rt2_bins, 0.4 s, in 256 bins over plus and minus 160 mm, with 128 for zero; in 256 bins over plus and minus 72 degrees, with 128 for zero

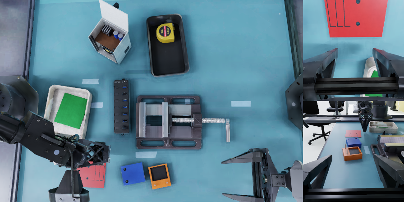R -200 -169 109, 1 100 -3, 100 -1 1, 70. L -134 208 42, 1 1 -100, 5 100 1, 57. Camera -152 4 806, 22 3 -98, 0 -100 -3

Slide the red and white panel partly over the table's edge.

0 128 128 128 128 128 128 0 128 128 119 128 128 128 44
